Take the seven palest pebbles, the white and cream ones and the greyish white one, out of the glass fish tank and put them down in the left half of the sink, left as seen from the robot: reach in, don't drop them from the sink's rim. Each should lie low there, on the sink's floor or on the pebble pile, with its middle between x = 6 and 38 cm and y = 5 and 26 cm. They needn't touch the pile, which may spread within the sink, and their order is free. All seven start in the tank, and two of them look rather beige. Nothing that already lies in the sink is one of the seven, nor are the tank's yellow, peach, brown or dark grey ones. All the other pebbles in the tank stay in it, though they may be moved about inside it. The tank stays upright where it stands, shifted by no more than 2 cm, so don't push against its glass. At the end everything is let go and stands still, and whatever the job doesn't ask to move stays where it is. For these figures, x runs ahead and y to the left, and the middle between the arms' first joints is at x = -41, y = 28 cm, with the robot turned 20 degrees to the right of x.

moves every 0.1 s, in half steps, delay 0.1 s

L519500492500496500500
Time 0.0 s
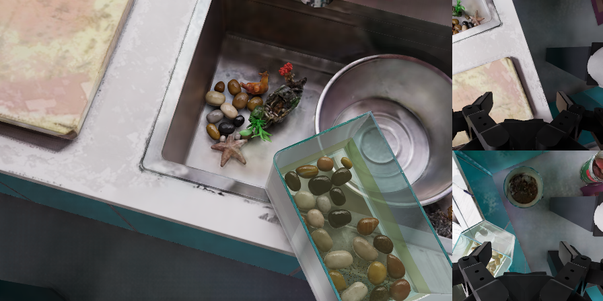C572 R553635227501600499442499419085e484548132 L428635315498600497442496419085e361548221

L537500486500494500500
L564502475502490500494
L576502474502484500494
L595504464502478500490
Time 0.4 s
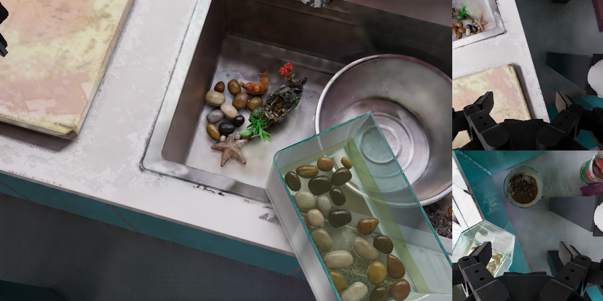C572 R553635227501600499442499419085e484548132 L437635312499600497447497415081e363547223

L609504461502472500494
L620508456502468500490
L622510456502466500494
L620510456502464500489
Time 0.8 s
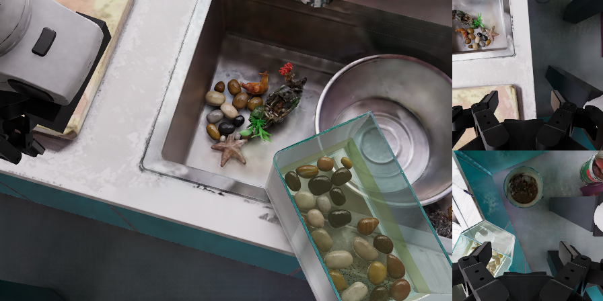C572 R553635227501600499442499419085e484548132 L460636303500600499467499406069e371544228

L620512458504462500494
L620514458504462500490
L620516458502462500494
L619516460502462500488
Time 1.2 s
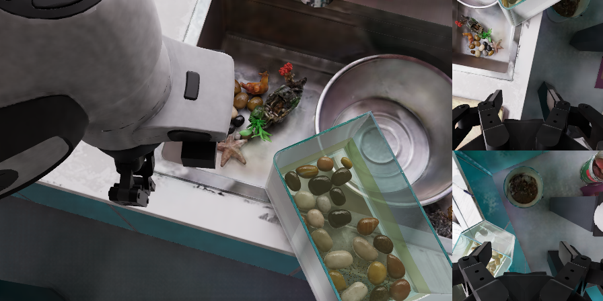C572 R553635227501600499442499419085e484548132 L485638293500600501495501400058e384542237

L619518460504464498493
L618520458504466498491
L616522458502468500500
L605520467502472500500
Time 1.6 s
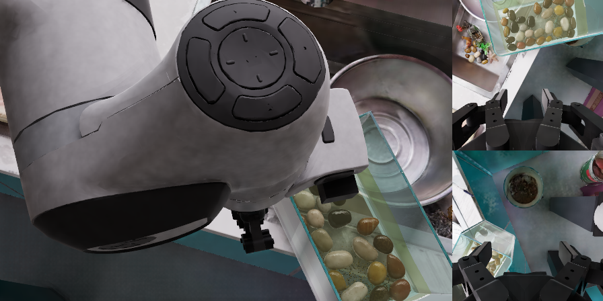C572 R553635227501600499442499419085e484548132 L510642283502600503522503403046e398543250

L592518471502478500500
L572514473502484500500
L562510476502486500500
L547510485502490500500
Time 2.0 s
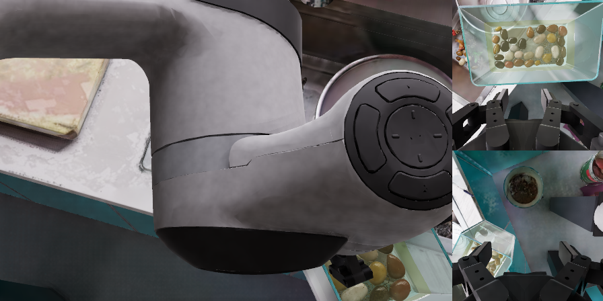C572 R553635227501600499442499419085e484548132 L528646276502600504537503407045e412548263

L537510490500494500500
L518504494
L506500499
hold
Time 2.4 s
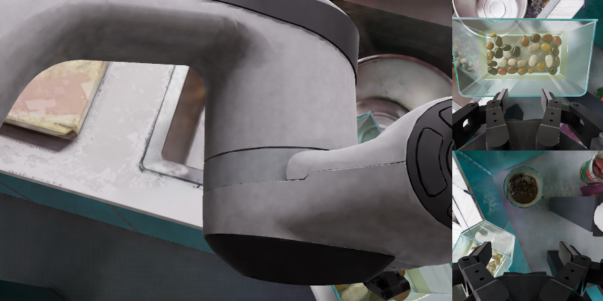C572 R553635227501600499442499419085e484548132 L534648274502600504541503409045e418551266

hold
hold
L510518499502502500484
L522536496502506500484
L537566490502512498487
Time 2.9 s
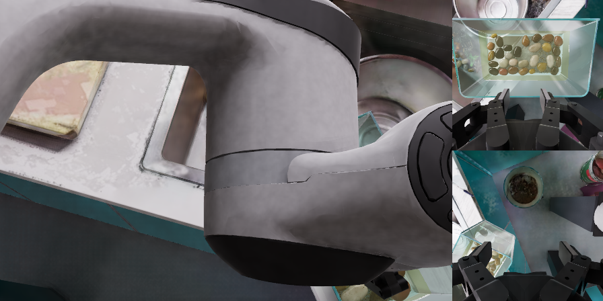C572 R553635227501600499442499419085e484548132 L535649274502600505539504408038e419552267

L542580494504518496500
L538590498505522493500
L532590499505522493500
L520580502504516496500
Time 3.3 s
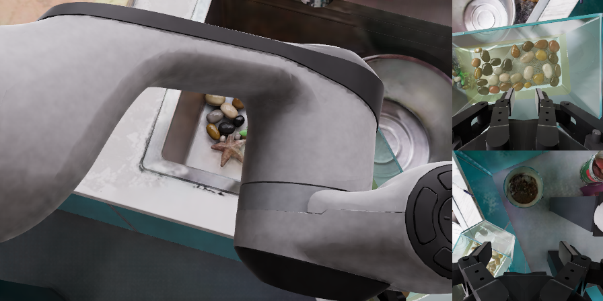C572 R553635227501600499442499419085e484548132 L542667273505600507526506404029e428559271

L512568503504510496500
L506544503502504498500
L504534500
L504516500
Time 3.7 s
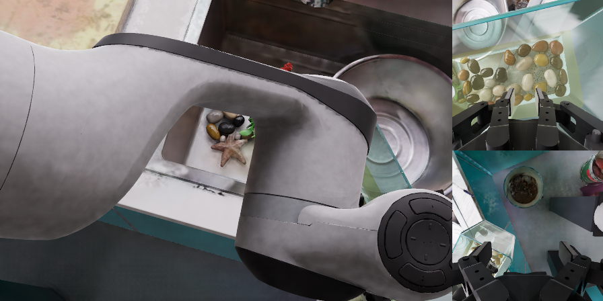C572 R553635227501600499442499419085e484548132 L544680273507599509520507402029e433564274

L506504501
L504498502
hold
hold
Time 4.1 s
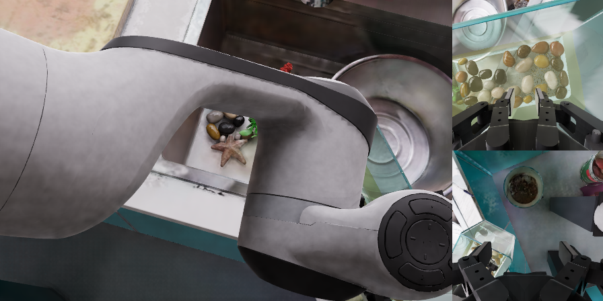C572 R553635227501600499442499419085e484548132 L545681273508599509520507402029e434565274

hold
L500518500502502500500
L500534500
L504548500500502498500
L506550501500504498500
L505548506
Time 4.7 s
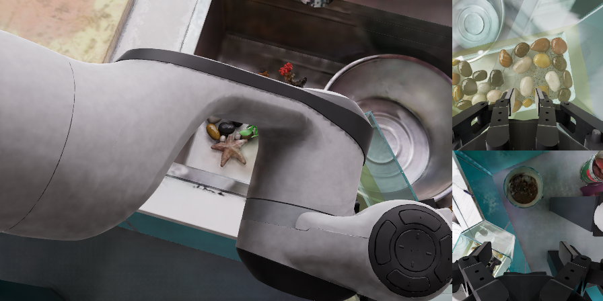C572 R553635227501600499442499419085e484548132 L544688273508599509518508402029e437568275

L504550502
L504540502
L504530502
L504518504
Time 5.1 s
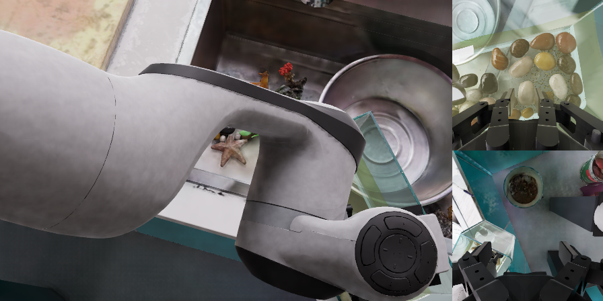C572 R553635227501600499442499419085e484548132 L544698274508599509517508402029e440572276

L504514502
L504512502
L502510504
L501508506498500498500
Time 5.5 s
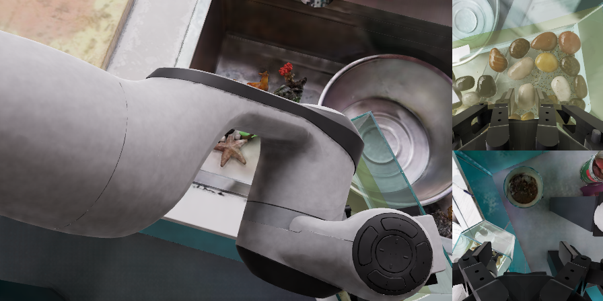C572 R553635227501600499442499419085e484548132 L545701274508599510517508402029e441574276

L501508506
L498506504
hold
L500500498498500500471
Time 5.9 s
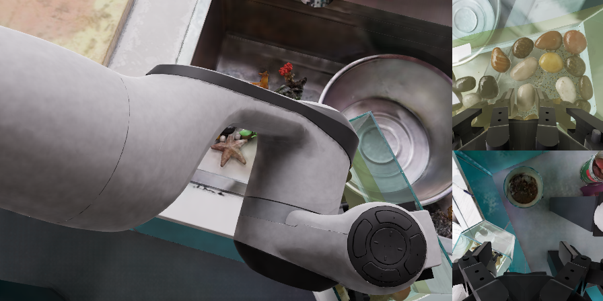C572 R553635227501600499442499419085e484548132 L544702275509599509518507402029e442575277

L500500500498500500471
L502500500498500500474
L500500500500500500476
L502500498500500500476
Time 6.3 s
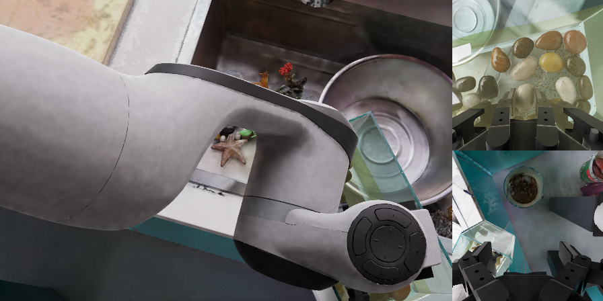C572 R553635227501600499442499419085e484548132 L544702275509599508517507402024e441574277

L500500498500500500476
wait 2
L500486500
L500472500
L496446504
L493434507
L489416515
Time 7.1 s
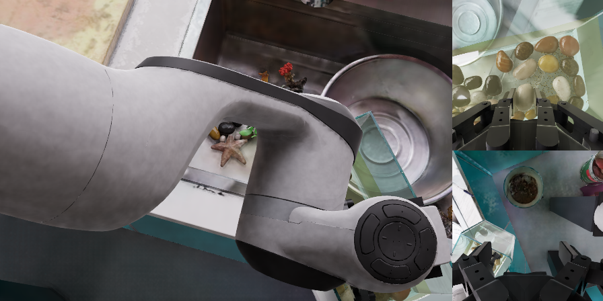C572 R553635227501600499442499419085e484548132 L545694276509599509518507402024e439571276

L490404521
L487388533496494500490
L484380542492488499490
L468390558490486499490
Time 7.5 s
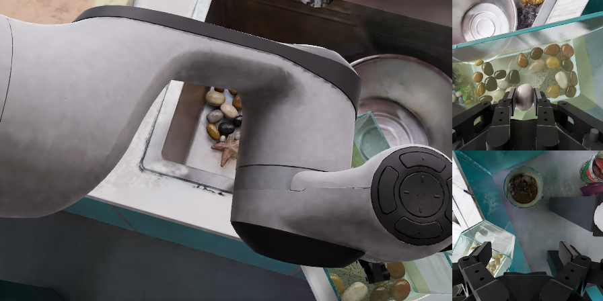C572 R553635227501600499442499419085e484548132 L543673281509599507521505402024e429561274

L455400569490484501490
L436426579490482501490
L426440584490482499490
L412480589490480499490
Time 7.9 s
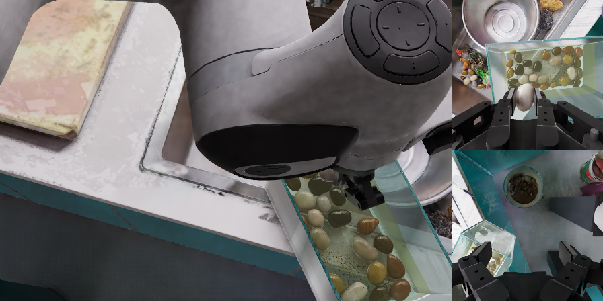C572 R553635227501600499442499419085e484548132 L533653298509600502535498406024e417553272

L408506590492478501490
L419554576492478501490
L434580563494478499490
L450610545494478501490
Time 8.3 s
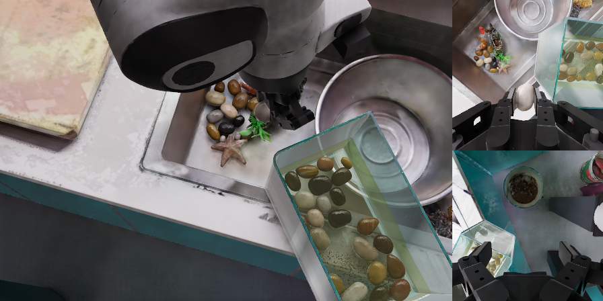C572 R553635227501600499442499419085e484548132 L513660317508600496552493415024e410550274

L459620536496478500490
L476626524498480500490
L482628518498480500490
L495630507498480502490
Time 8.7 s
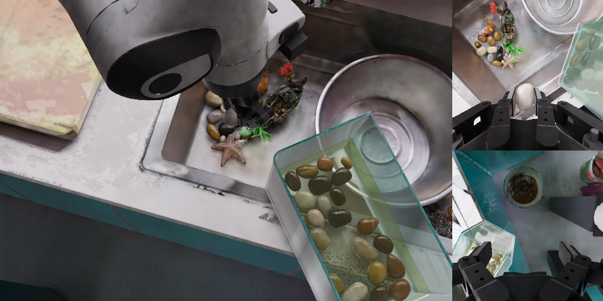C572 R553635227501600499442499419085e484548132 L506687323508599493565490425024e416557284

L500632502500482502490
L510630497502486502490
L512628495502486502490
L512624495502492502490
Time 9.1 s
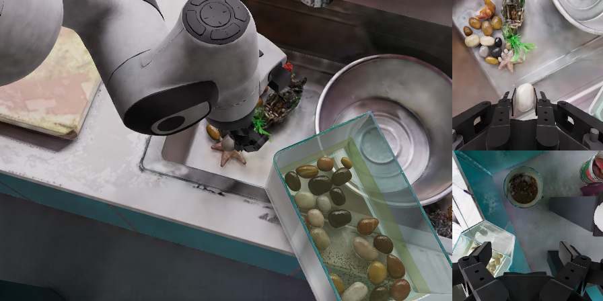C572 R553635227501600499442499419085e484548132 L506716322506600493574491434024e428572292

L512622495
L510608497
L510596501
L508574501
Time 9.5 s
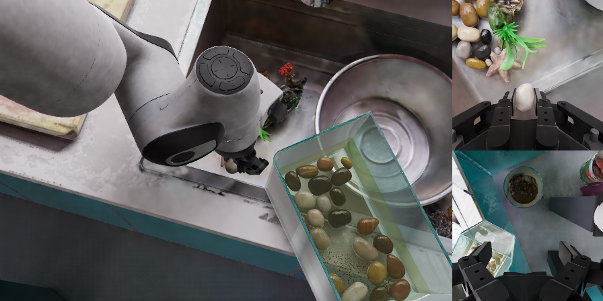C572 R553635227501600499442499419085e484548132 L507738320506600494575491434024e437586296

L508562501
L504544502
L502532504
L502516504
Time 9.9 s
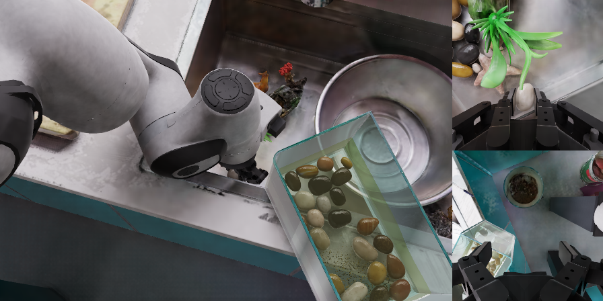C572 R553635227501600499442499419085e484548132 L508750319506600494575491434024e442597297

L502508504
L502502502500500498514
L502502502500500498509
L502500502500500500509
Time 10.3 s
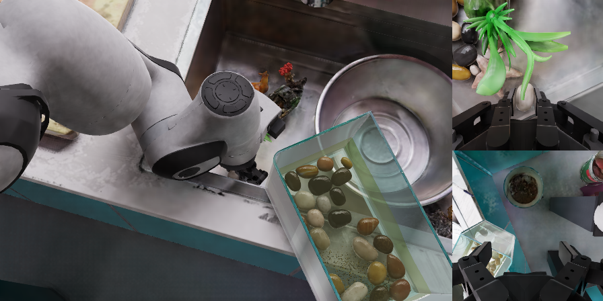C572 R553635227501600499442499419085e484548132 L508752320506600494575491434027e443599298

L500500500
hold
hold
hold
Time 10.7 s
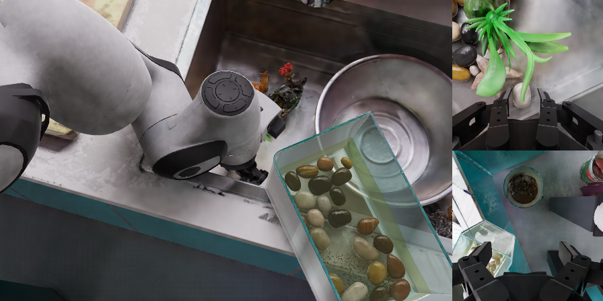C572 R553635227501600499442499419085e484548132 L508752320506600494575491434033e443599298

hold
L500482502
L500466502
L496436502
L492420501
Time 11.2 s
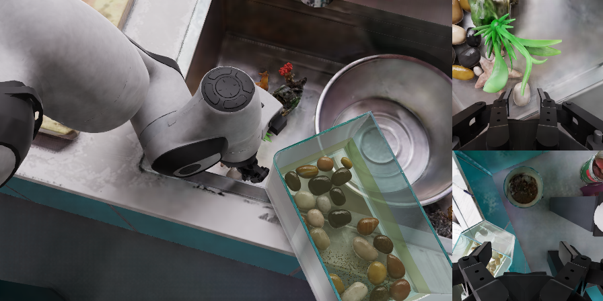C572 R553635227501600499442499419085e484548132 L509747320507600495575491434033e441595297

L490398505
L489384507
L487370507500506500508
L487366507500510500508
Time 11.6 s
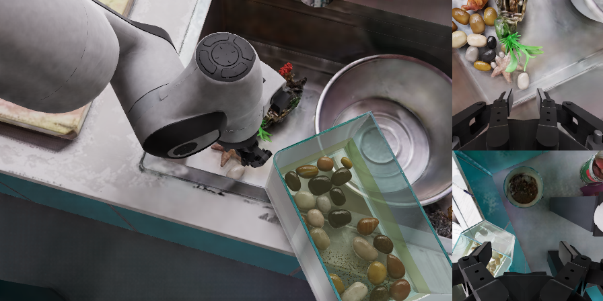C572 R553635227501600499442499419085e484548132 L508725322507600495574492433034e434578293

L487364507500510500505
L489366507500512500500
L494366501500512500500
L497368494500512500500
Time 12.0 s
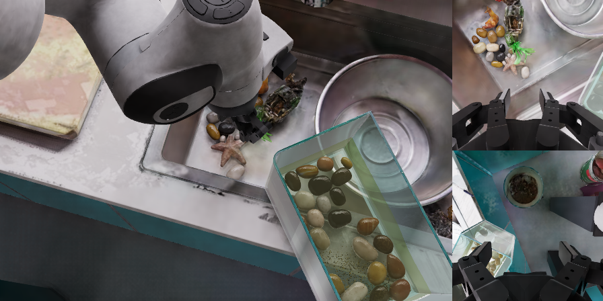C572 R553635227501600499442499419085e484548132 L506696324507600496568492427040e421561285

L507368485502514502500
L512370479502514502500
L528378461504514504500
L537386450504514504500
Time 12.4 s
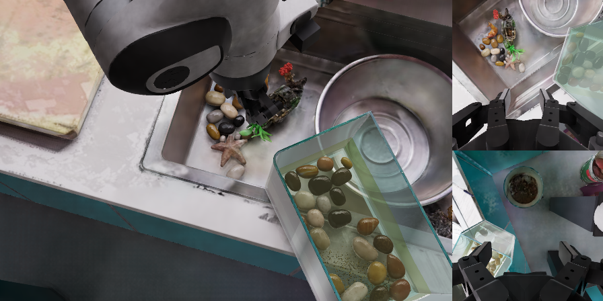C572 R553635227501600499442499419085e484548132 L510664320506600497559494420040e412550272

L555416426504514504500
L566438413506514503500
L572486400507512505500
L576514398507510505500
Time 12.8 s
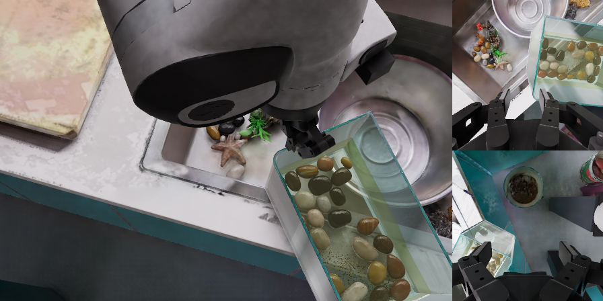C572 R553635227501600499442499419085e484548132 L523650300504600501550499413040e413549266

L567552411507508505500
L561568424506508503500
L545578445504506502500
L536580460504504502500
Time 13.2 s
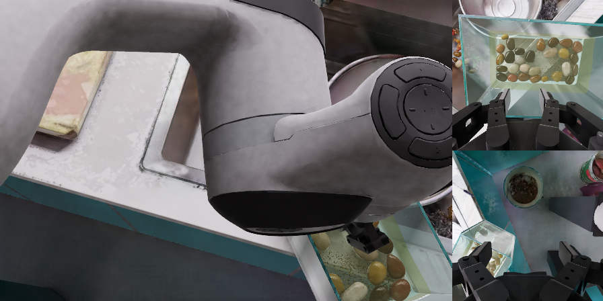C572 R553635227501600499442499419085e484548132 L535662283501600504545503411040e423554267

L522572484
L517564492
L508546501
L503534506
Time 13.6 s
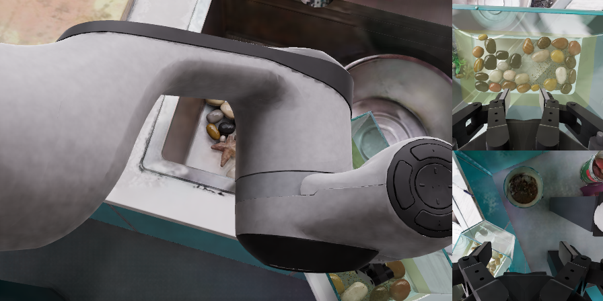C572 R553635227501600499442499419085e484548132 L539677279501600505543504410040e431561269

L502514504
hold
hold
hold
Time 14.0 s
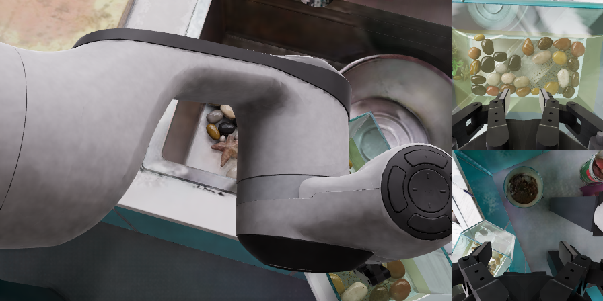C572 R553635227501600499442499419085e484548132 L539680279501600505543504410040e433562270

hold
hold
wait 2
L498518500500506500500
L496534502500512502500
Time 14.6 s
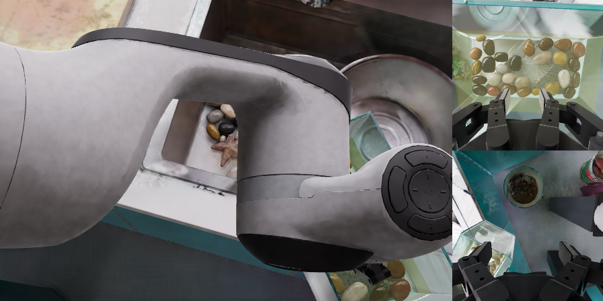C572 R553635227501600499442499419085e484548132 L539680279501600505543505410040e433563270

L498552502500514502500
L502554504502514502500
L504550504502510502500
L504550502500506500500
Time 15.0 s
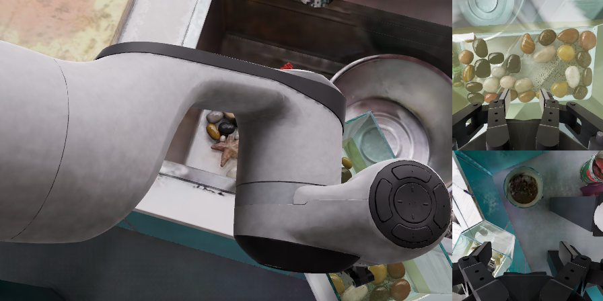C572 R553635227501600499442499419085e484548132 L538690280499600506534506406040e436566271

L504542504
L504534504
L504522502
L506518499
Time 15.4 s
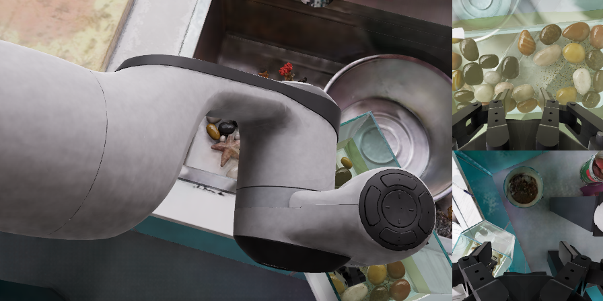C572 R553635227501600499442499419085e484548132 L538698280499600506532506405040e440570272

L507514491
L509508485
L508506481498500500500
L510504483496500498500
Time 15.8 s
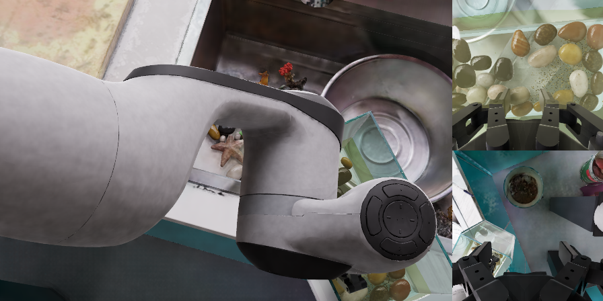C572 R553635227501600499442499419085e484548132 L539700278499600506532506405040e441571272

L505502493
L502502500
L499506506
L499510508
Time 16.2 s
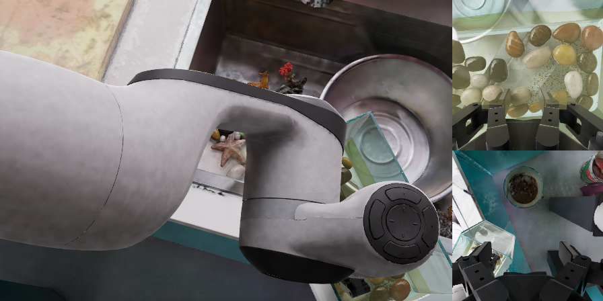C572 R553635227501600499442499419085e484548132 L540700277500600505532505405040e441572272

L500514504
L502512502
L502508500500500500460
L504504500500500500460
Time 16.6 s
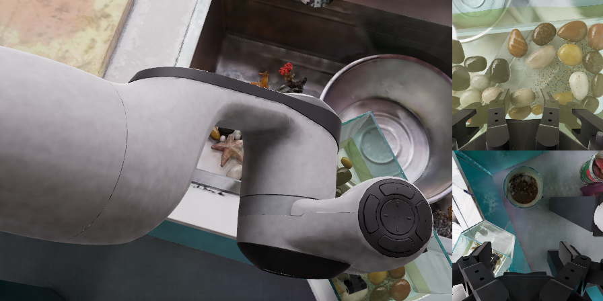C572 R553635227501600499442499419085e484548132 L539702278500600505532505405039e442573273

L504502500500500500463
L502502500500500500469
L500502500500500500469
L500502500500500500469
L500488500
L502474500
L502446504
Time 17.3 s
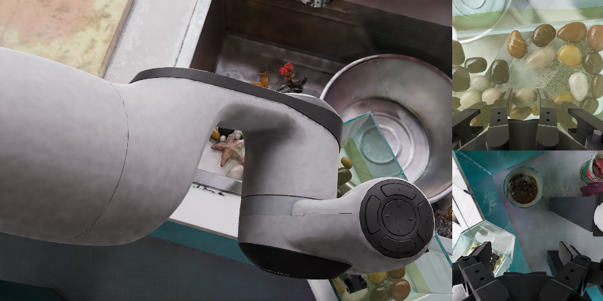C572 R553635227501600499442499419085e484548132 L540701278500600505532505405032e441572272

L503428508
L504410516
L506402521
L509386529494492497490
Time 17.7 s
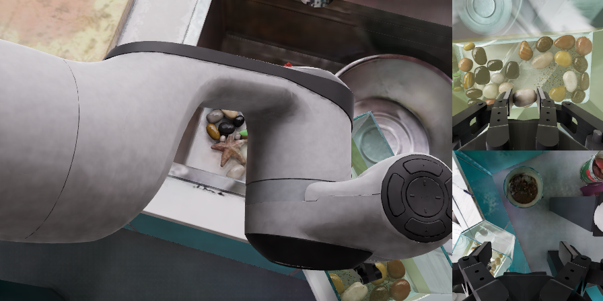C572 R553635227501600499442499419085e484548132 L541685281500600506532505406032e436566271

L509376533491484493490
L489382553489478491490
L470392563487474491490
L440426578487472491490
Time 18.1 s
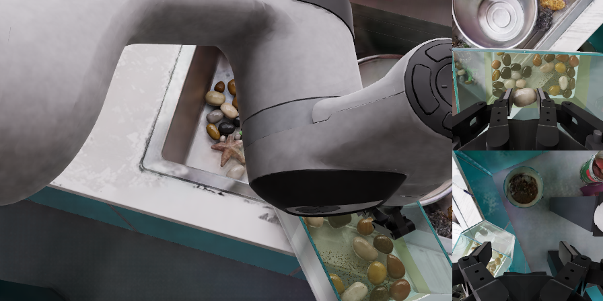C572 R553635227501600499442499419085e484548132 L542660291505600500546498411032e427558270

L420450584487470491490
L406490582485468491490
L406512580485468491490
L414558563488466497490
